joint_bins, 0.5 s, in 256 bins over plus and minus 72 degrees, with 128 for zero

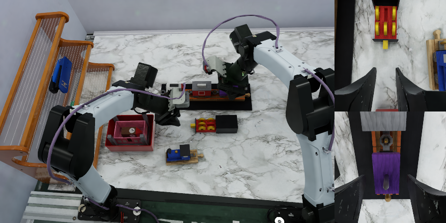R joints 22 130 113 -61 -23 -67, 427 -86 50, 0 45 -90, 100 2 0, 67. L joints -19 96 59 -30 46 58, 296 95 68, 3 -77 -64, -100 -5 2, 30. Camera -128 5 865, 49 14 -86, 8 -99 -12

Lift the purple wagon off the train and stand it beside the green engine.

128 129 126 131 128 128 201 128 128 128 128 128 128 89
